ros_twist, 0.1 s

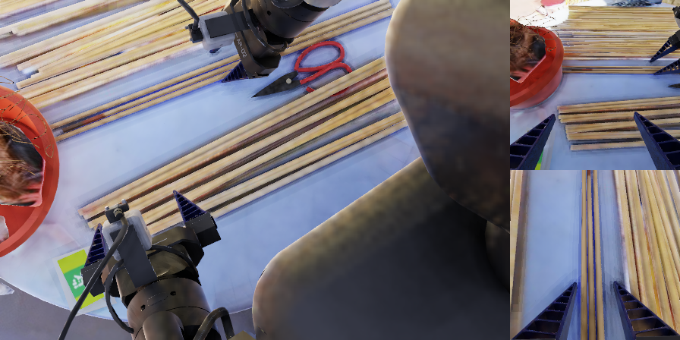R 398 -2 17, 14 60 -79, 98 -22 0, 50. L 247 215 145, 81 -14 -57, -17 -99 0, 103. Camera 86 143 961, 15 -10 -98, -56 -83 0

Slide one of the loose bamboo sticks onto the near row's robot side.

right_twist: {linear: {x: 0.000, y: 0.001, z: -0.010}, angular: {x: 0.00, y: 0.00, z: 0.00}}
right_gripper: {position: 0.050}
left_twist: {linear: {x: 0.000, y: 0.000, z: 0.000}, angular: {x: 0.00, y: 0.00, z: 0.00}}
left_gripper: {position: 0.103}
